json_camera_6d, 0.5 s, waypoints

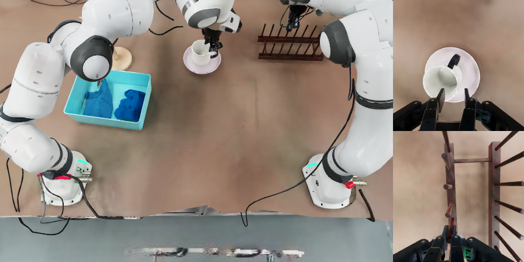R 435 -482 1258, 1 38 92, -7 92 -38, 9. L 55 -373 1176, -9 24 97, 47 86 -17, 36. Camera 1094, 1 -39 -92
{"right": {"position": [0.435, -0.482, 1.258], "rotation": [0.998, 0.061, -0.033, -0.068, 0.922, -0.382], "gripper": 0.009}, "left": {"position": [0.055, -0.373, 1.176], "rotation": [0.875, -0.443, 0.193, 0.474, 0.864, -0.167], "gripper": 0.036}}

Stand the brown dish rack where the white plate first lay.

{"right": {"position": [0.486, -0.369, 1.199], "rotation": [0.988, 0.149, -0.049, -0.156, 0.911, -0.381], "gripper": 0.000}, "left": {"position": [0.020, -0.369, 1.096], "rotation": [0.875, -0.444, 0.195, 0.478, 0.858, -0.189], "gripper": 0.036}}
